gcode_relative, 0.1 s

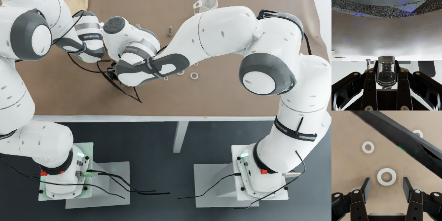R 301 146 24, 0 0 -100, 9 -100 0, 57. L 558 112 21, 38 -83 -41, 91 41 1, 31. Camera -219 6 985, 37 -2 -93, 0 -100 2

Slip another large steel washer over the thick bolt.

T1 G91 G1 X-0.2 Y-0.2 Z-1.3 A0.0 B0.0 C0.0 S57.7
T2 G91 G1 X0.0 Y0.0 Z0.0 A0.0 B0.0 C0.0 S0.0
